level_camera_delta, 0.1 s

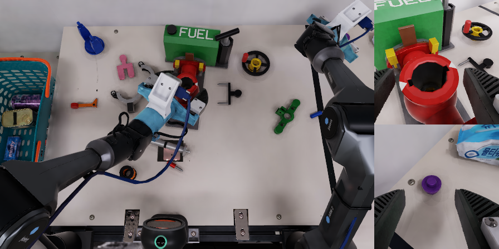R 440 656 457, 65 60 46, 59 -1 -81, 59. L -7 631 296, 49 44 75, 84 0 -54, 85. Camera 709, -1 96 28, 100 1 0

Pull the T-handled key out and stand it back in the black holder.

R500500500500500500499 L499496500502501499501
